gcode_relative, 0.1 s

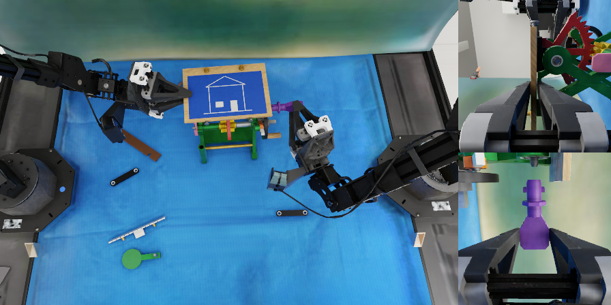R 117 -151 161, 95 32 0, 0 0 100, 31. L 147 83 185, -21 -98 3, 0 -3 -100, 6. Camera -207 3 771, 36 -1 -93, -3 -100 0

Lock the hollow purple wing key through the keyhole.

T1 G91 G1 X0.0 Y0.0 Z0.0 A0.0 B0.0 C0.0 S18.7
T2 G91 G1 X0.0 Y0.0 Z0.0 A0.0 B0.0 C0.0 S0.0
